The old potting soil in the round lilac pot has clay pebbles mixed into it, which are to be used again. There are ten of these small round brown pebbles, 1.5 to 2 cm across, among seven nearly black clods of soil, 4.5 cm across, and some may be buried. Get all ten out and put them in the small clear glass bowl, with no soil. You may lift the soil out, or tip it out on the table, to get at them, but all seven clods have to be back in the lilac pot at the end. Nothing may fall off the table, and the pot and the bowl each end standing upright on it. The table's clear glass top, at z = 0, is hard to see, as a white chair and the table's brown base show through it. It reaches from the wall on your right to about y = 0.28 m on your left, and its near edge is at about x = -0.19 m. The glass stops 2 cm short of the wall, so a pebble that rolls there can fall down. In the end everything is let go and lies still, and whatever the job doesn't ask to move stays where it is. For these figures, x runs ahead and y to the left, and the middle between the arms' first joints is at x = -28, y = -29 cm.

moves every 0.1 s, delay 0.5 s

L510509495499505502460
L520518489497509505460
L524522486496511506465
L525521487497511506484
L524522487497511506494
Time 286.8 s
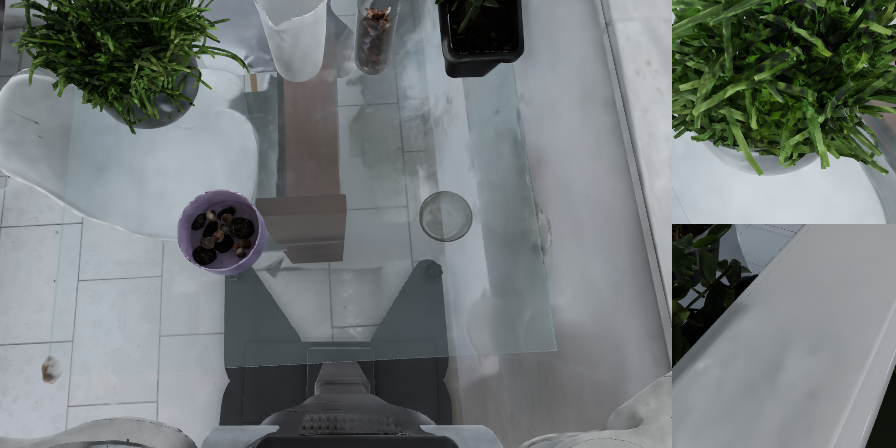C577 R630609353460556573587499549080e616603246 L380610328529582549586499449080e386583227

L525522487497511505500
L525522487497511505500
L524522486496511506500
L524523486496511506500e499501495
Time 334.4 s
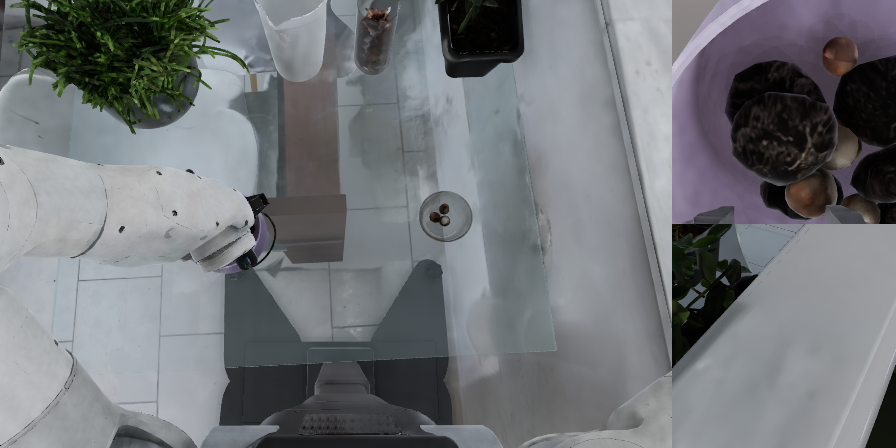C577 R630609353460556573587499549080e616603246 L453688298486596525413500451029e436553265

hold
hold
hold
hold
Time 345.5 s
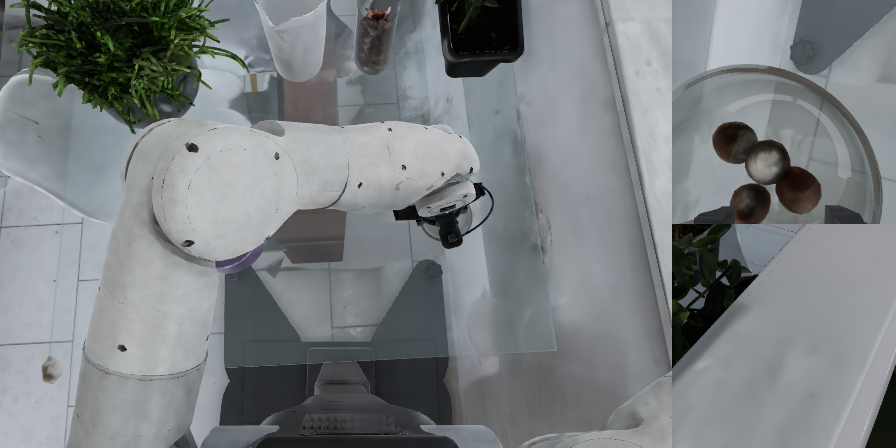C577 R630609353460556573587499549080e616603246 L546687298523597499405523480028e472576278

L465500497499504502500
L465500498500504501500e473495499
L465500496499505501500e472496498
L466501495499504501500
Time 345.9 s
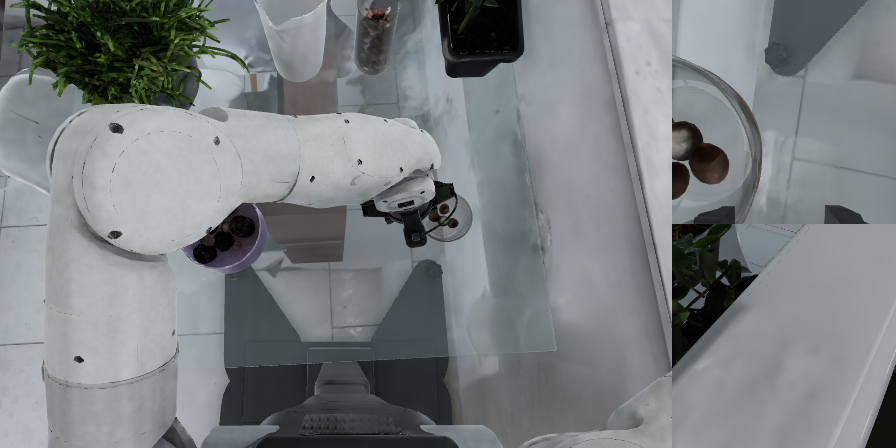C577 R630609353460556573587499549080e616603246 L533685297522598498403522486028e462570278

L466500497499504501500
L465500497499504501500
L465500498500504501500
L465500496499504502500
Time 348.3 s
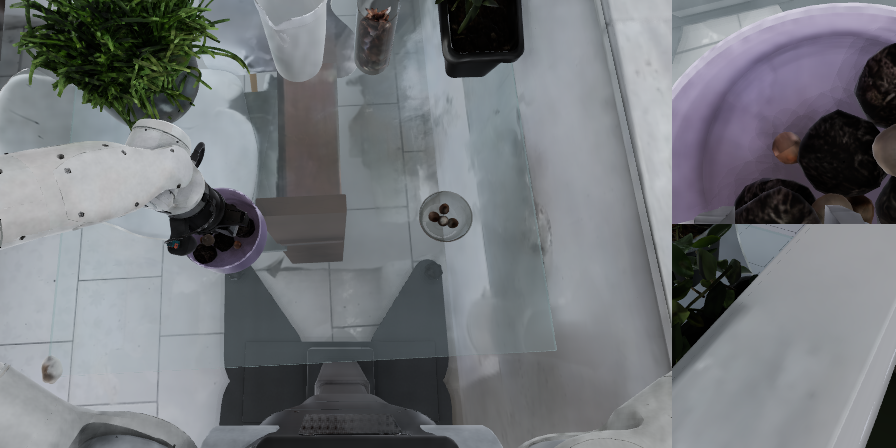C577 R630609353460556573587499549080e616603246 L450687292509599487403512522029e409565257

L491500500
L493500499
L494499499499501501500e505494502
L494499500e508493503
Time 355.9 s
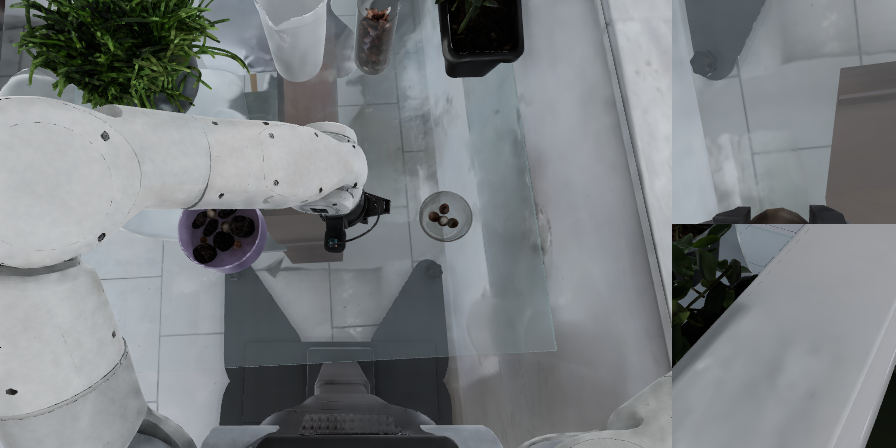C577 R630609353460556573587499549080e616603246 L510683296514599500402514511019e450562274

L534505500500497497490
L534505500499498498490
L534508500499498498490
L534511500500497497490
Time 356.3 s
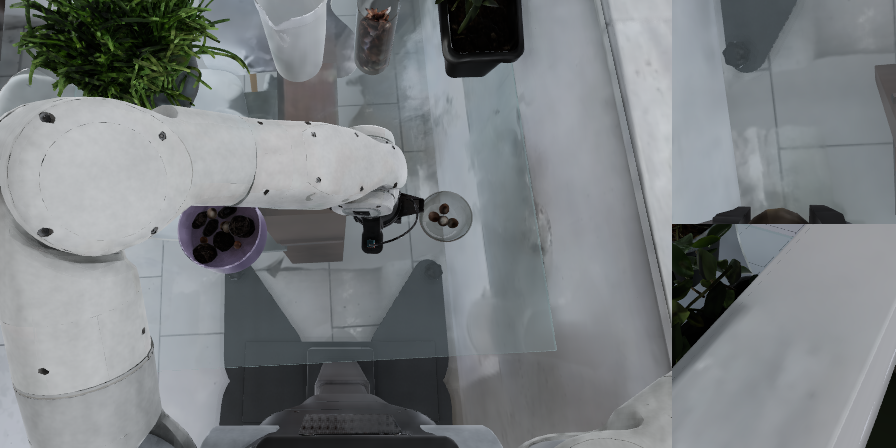C577 R630609353460556573587499549080e616603246 L524685297518598500402517508019e458567277

L520507499
L515509499
L516513501500499499490
L516515499499498499490
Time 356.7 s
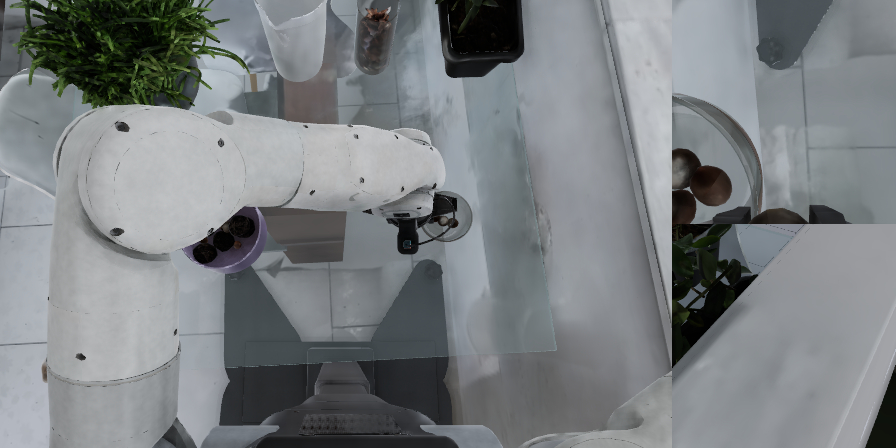C577 R630609353460556573587499549080e616603246 L540687297521598501402521505019e467573278

L508509501
L505508501
L504510501
L504511499
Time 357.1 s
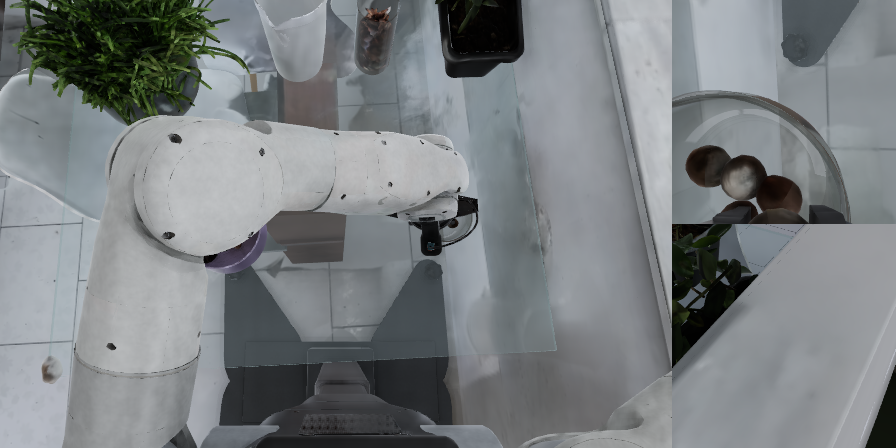C577 R630609353460556573587499549080e616603246 L548691296524597501403523503019e473578278

L503509500
L503507501
L502505501
L502505501
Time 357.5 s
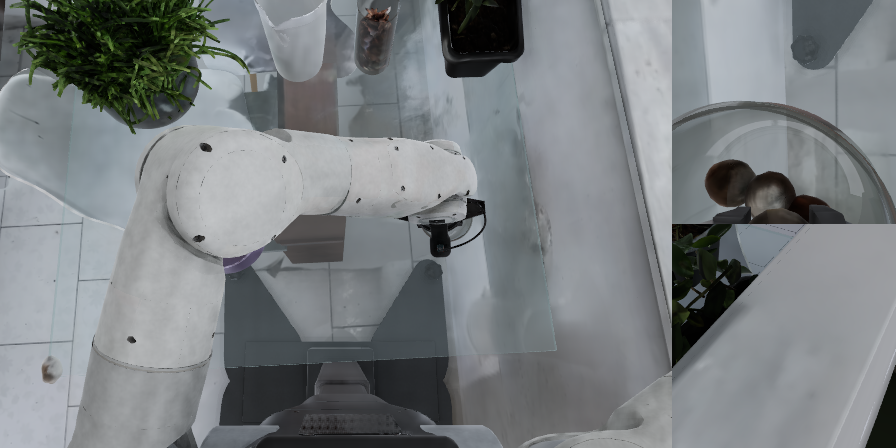C577 R630609353460556573587499549080e616603246 L551695297524597501403524501019e476582279

L502505501
L502505500
L501505500
L500503500
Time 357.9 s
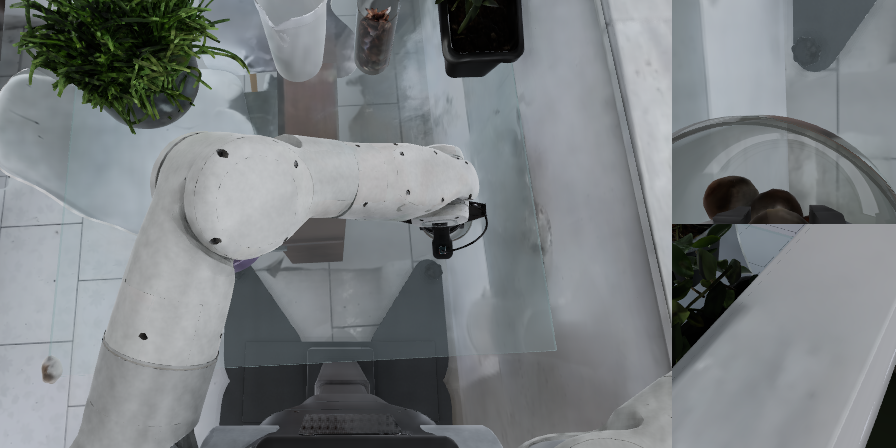C577 R630609353460556573587499549080e616603246 L553698296524597501403524501019e478585279

Le504497498
Le504497498
hold
hold
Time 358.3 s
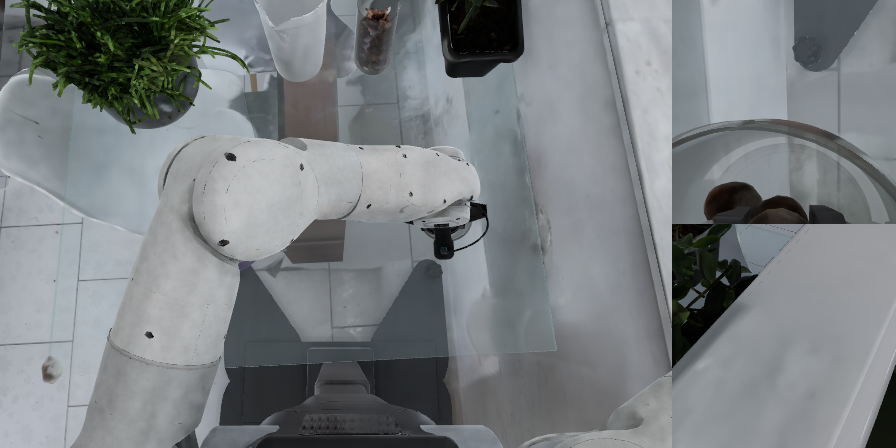C577 R630609353460556573587499549080e616603246 L554700296524597501403524501019e479586278

L500499501500500500514
L500499501500500500514
L494486500500500500509
L488473499
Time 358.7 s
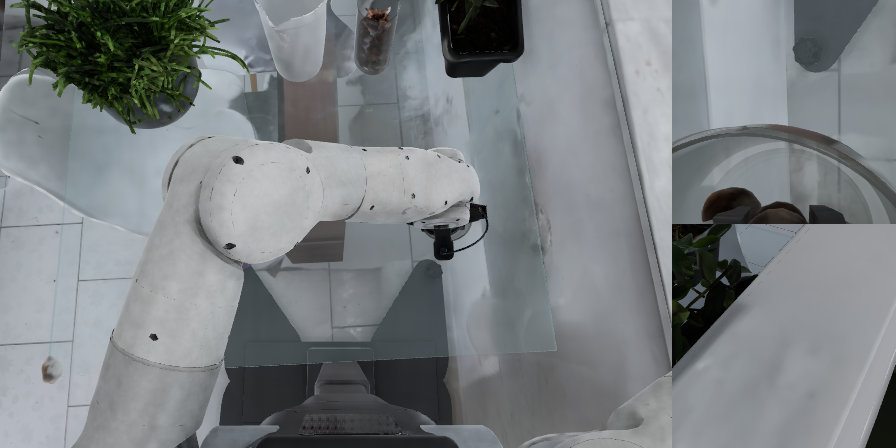C577 R630609353460556573587499549080e616603246 L554700296524597501403524501019e480586278

L481471499
L477475498502500501500
L472481497503500502500
L469486496503500502500
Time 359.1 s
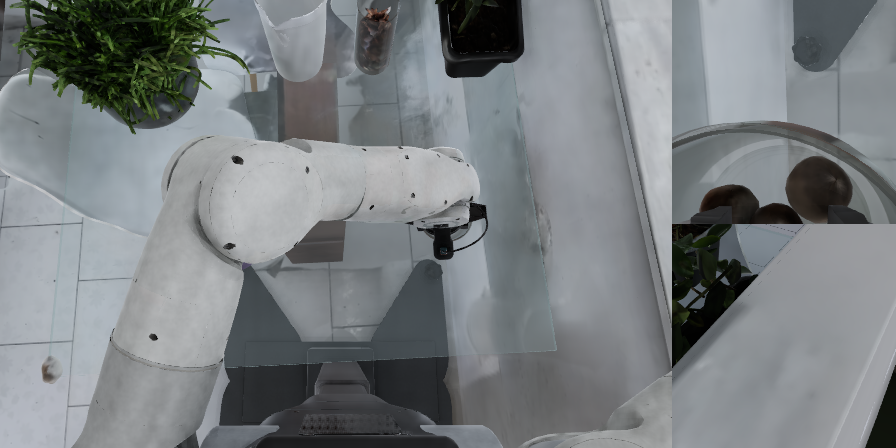C577 R630609353460556573587499549080e616603246 L552698296524597501403524501031e478584278

L466492496503500502500
L465496496503500503500
L464498495503499503500
L464500495503499502500e476491498
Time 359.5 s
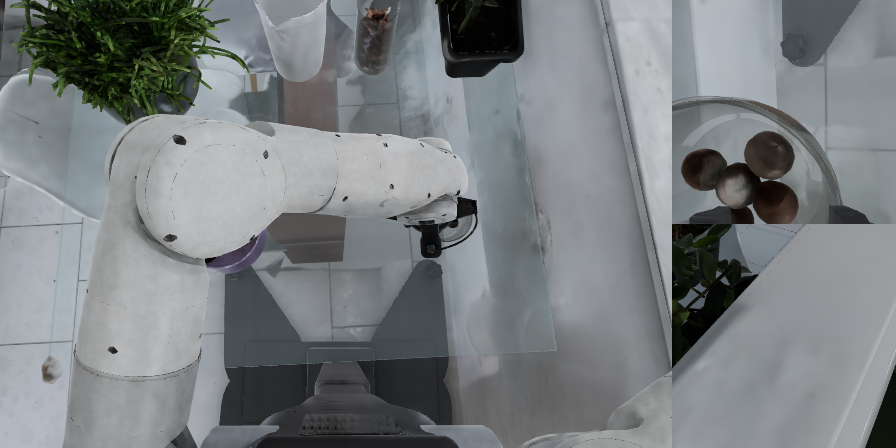C577 R630609353460556573587499549080e616603246 L543688296523597503403523502031e470574278

L464501495502500502500e476493498
L465501495502500503500
L465501496503499503500
L464501495502499502500
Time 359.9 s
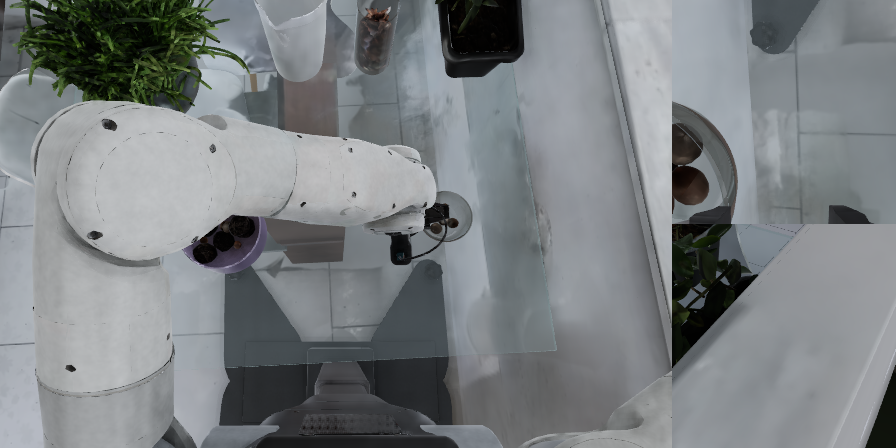C577 R630609353460556573587499549080e616603246 L531686294520598507402520502031e463568276

L463501495502500502500
L464500496503500503500
L464501495503499503500
L465501495503499502500e479494493
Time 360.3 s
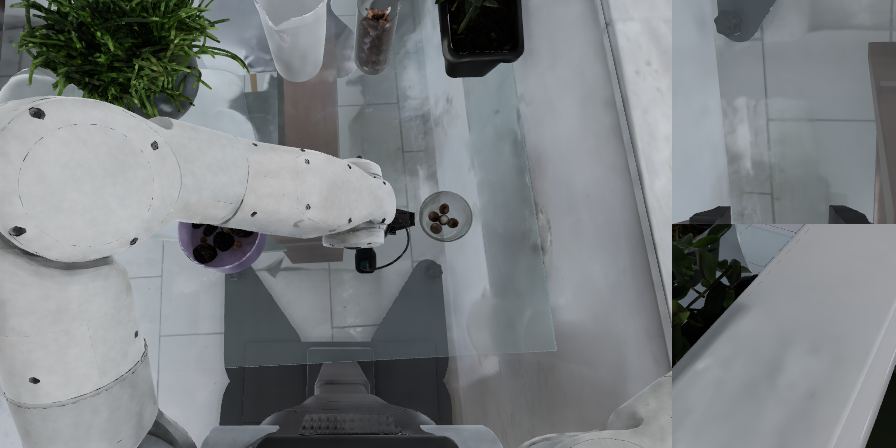C577 R630609353460556573587499549080e616603246 L517686293517598511401516502031e454564275

L464501495502499502500e478495493
L464501494502499503500
L464500495503499503500
L465500495502500502500
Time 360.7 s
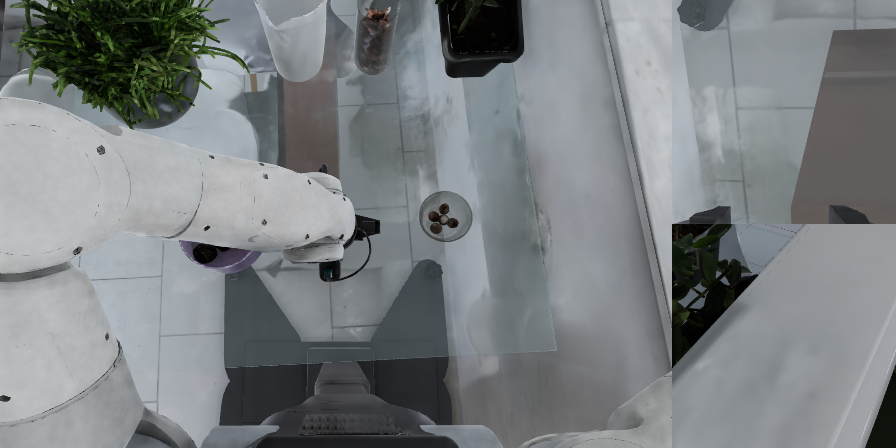C577 R630609353460556573587499549080e616603246 L503686291514598515401513503031e447560272

L464501495502499502500
L464501495503499503500
L464501494503499503500
L464501495502499502500e481496488
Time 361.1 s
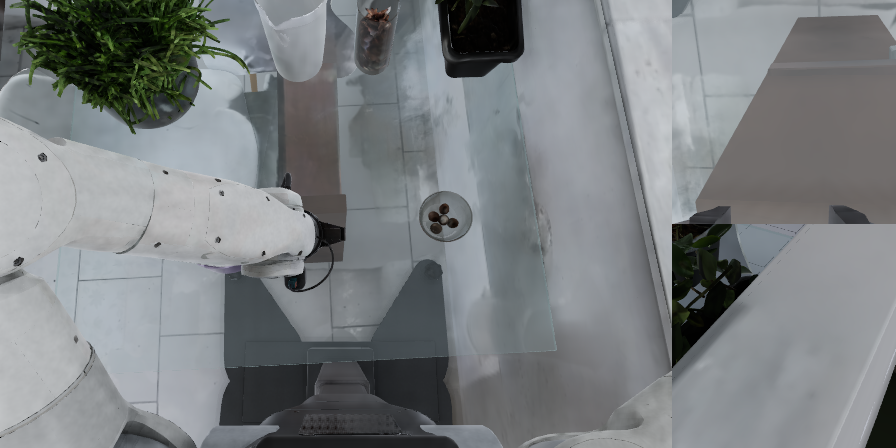C577 R630609353460556573587499549080e616603246 L488687290510598519401510502031e439557269

L464501495502499502500e480497488
L464500494502499502500
L479500496
L481500497501498502500
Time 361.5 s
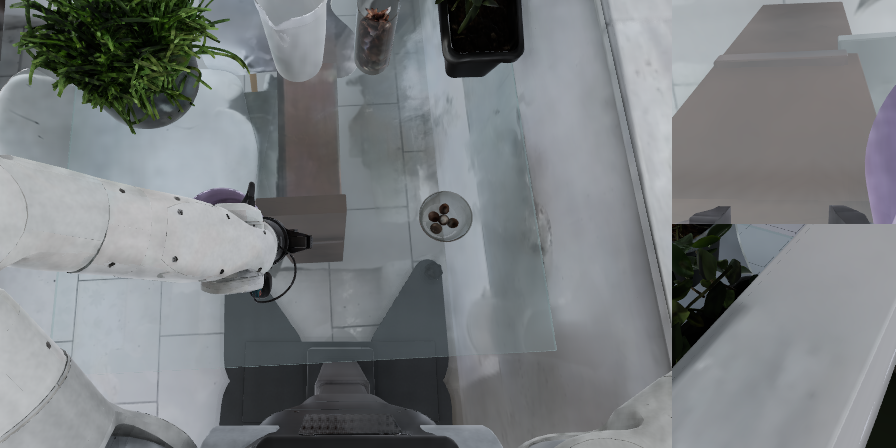C577 R630609353460556573587499549080e616603246 L474687288507597523400506503031e433554265

L479500497502499502500
L478501496
L487500498
L489500498501500501500
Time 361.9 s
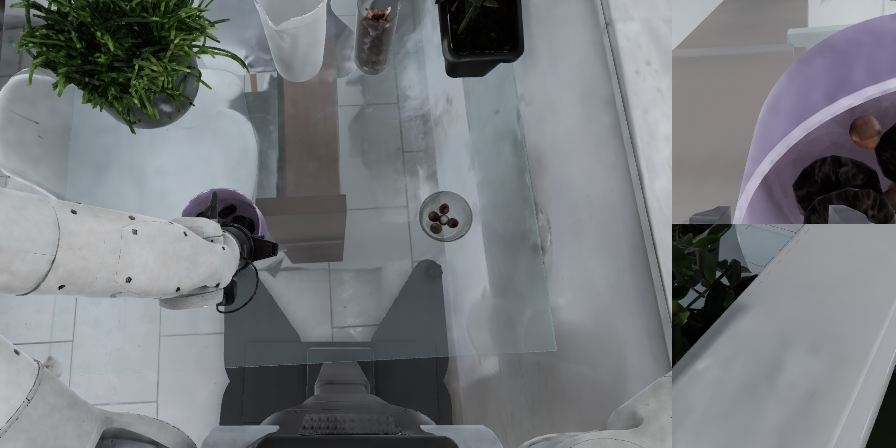C577 R630609353460556573587499549080e616603246 L460687287504596526400504503031e427553261

L489500498
L489500497
L491500499501499500500
L493500498
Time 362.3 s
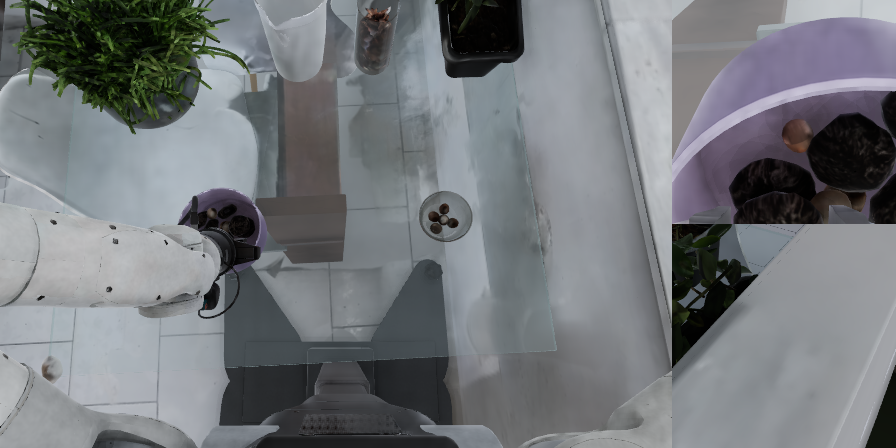C577 R630609353460556573587499549080e616603246 L453688286502596528400502502031e425552259

L494500498
L495500499
L495500499501500501500
L494500499
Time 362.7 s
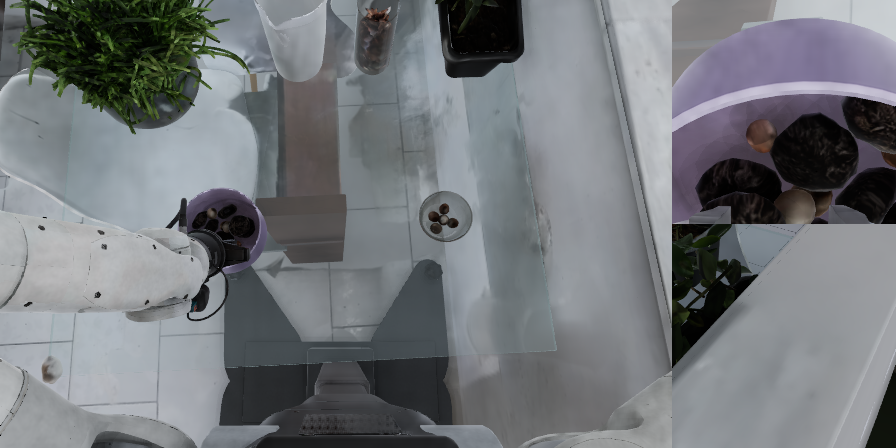C577 R630609353460556573587499549080e616603246 L449688286501596530400501502031e424551257

L495500498
L498500499
hold
hold
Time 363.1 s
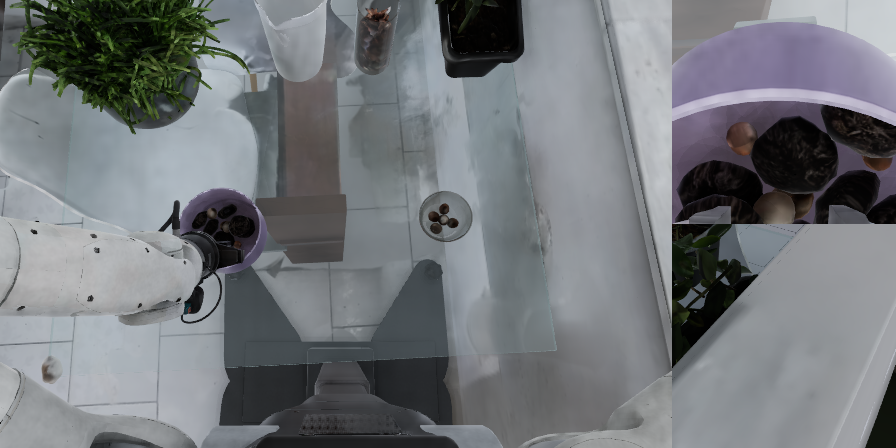C577 R630609353460556573587499549080e616603246 L447688285501595530400501502031e424551257

hold
L503500500497492498488
L506500500495485495488
L509498503496484494494
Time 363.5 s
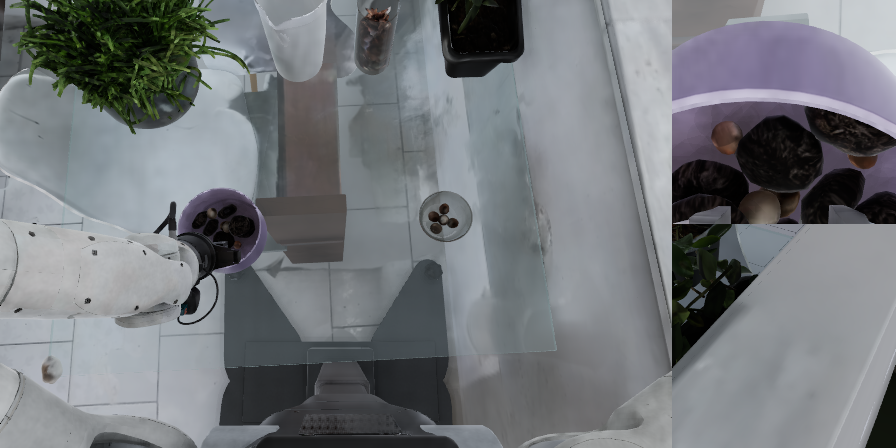C577 R630609353460556573587499549080e616603246 L445688285500595531400500502031e423551256

L509498503495484495500
L506499503497491497500
L505499503498492497500
L505500500496490497500
L506500502497490496500
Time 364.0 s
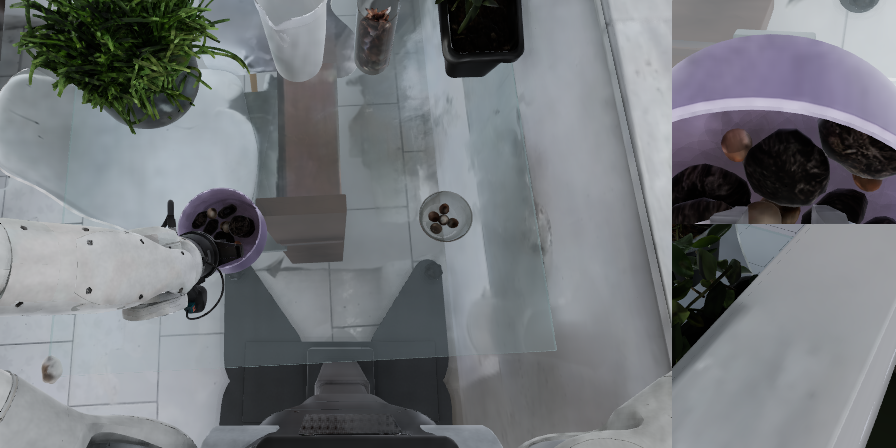C577 R630609353460556573587499549080e616603246 L447688284500597526401504487020e421552256

L506500502497490496500
L505500501497490497500
L505499501497490497500
L504500501498493498500
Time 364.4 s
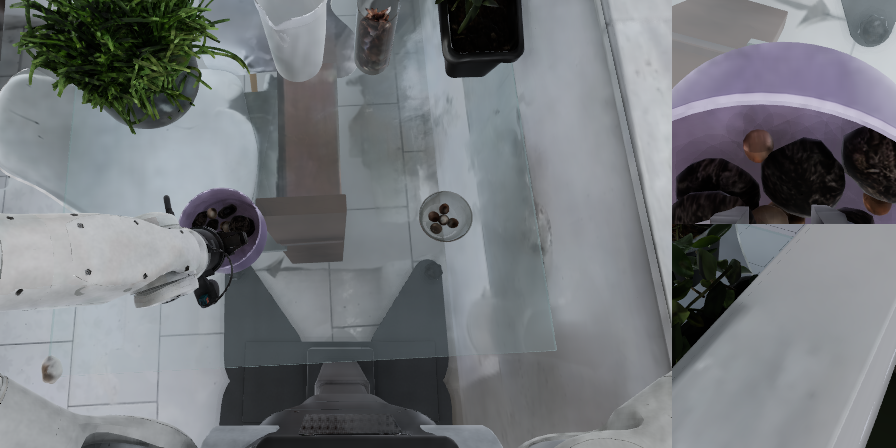C577 R630609353460556573587499549080e616603246 L449688285501598521405507470020e418553255

L502500501
hold
hold
hold
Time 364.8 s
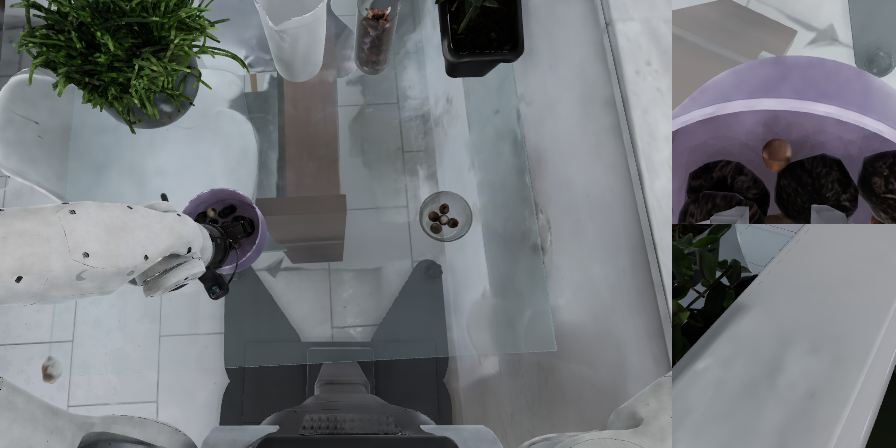C577 R630609353460556573587499549080e616603246 L451687285503599516411510456020e415555254

L502506501499499502500
L505511503499499503500
L506515503499501504500
L504516502499500504500
L501516501499500504500
L500516501499500504500
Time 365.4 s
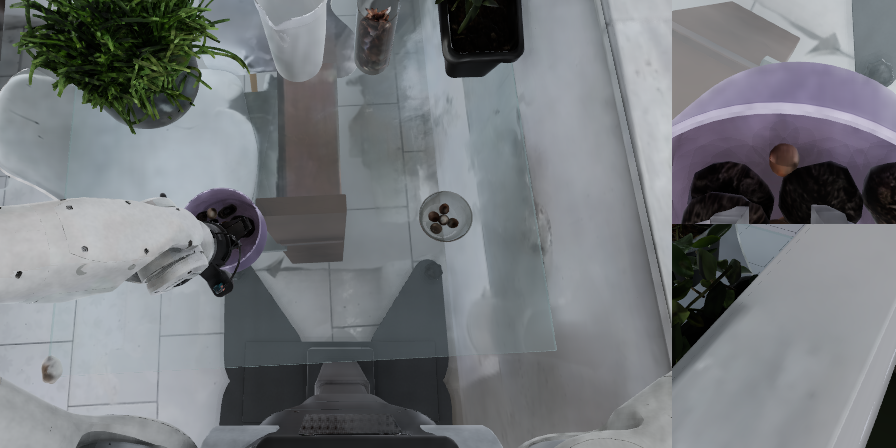C577 R630609353460556573587499549080e616603246 L452688285503599515413510452020e415556255

L499517501499500504500
L499517501499500504500
L500510500
L500509500
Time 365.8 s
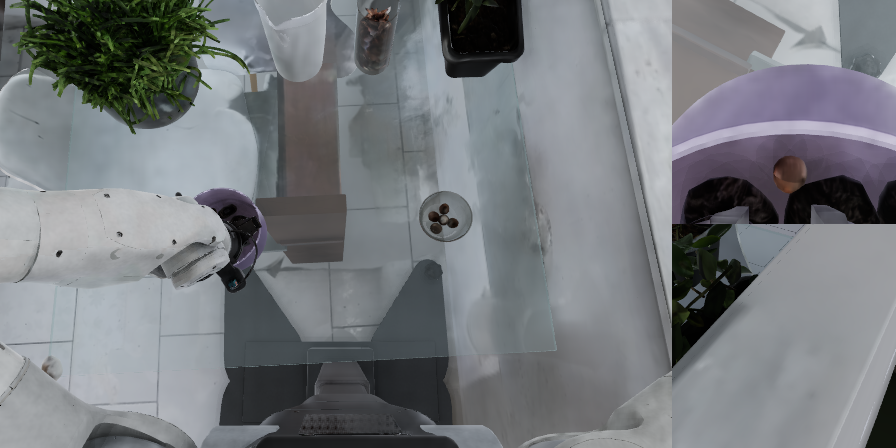C577 R630609353460556573587499549080e616603246 L453693287498599514413505451020e420560262

L499510501
L499510501
L500506501
L500505501
